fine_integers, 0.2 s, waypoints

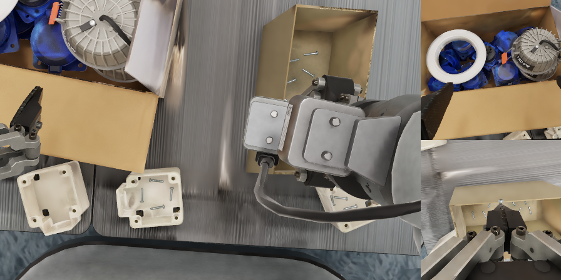R 303 -64 150, 9 15 -98, 99 -6 9, 1. L 311 208 250, 57 -9 -81, -14 -99 1, 100. Camera 299 39 724, -5 -5 -100, 11 -99 4
30318,-6436,14974,-22393,-21271,-2627,149,31100,20776,24953,29330,-2070,9388,10040

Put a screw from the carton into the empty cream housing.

25863,-1705,16446,-21913,-20761,-4244,0,31100,20776,24953,29330,-2070,9388,10040
